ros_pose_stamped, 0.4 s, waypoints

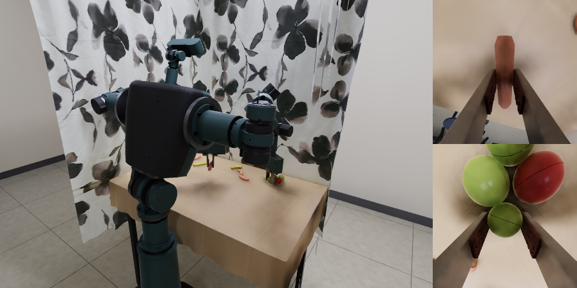R 523 -161 21, 0 0 -100, -49 -87 0, 33. L 320 69 108, 0 -1 -100, 55 -84 1, 17. Camera -573 -728 656, 72 61 -34, 65 -76 0
right_pose: {position: {x: 0.5228, y: -0.1606, z: 0.0205}, orientation: {x: 0.967, y: -0.256, z: 0.002, w: 0.002}}
right_gripper: {position: 0.0333}
left_pose: {position: {x: 0.3197, y: 0.0690, z: 0.1080}, orientation: {x: 0.958, y: 0.286, z: 0.000, w: 0.003}}
left_gripper: {position: 0.0166}

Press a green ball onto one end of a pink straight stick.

right_pose: {position: {x: 0.5199, y: -0.1603, z: 0.0325}, orientation: {x: 0.967, y: -0.256, z: 0.002, w: 0.002}}
right_gripper: {position: 0.0209}
left_pose: {position: {x: 0.3187, y: 0.0693, z: 0.1055}, orientation: {x: 0.959, y: 0.283, z: -0.002, w: 0.005}}
left_gripper: {position: 0.0044}
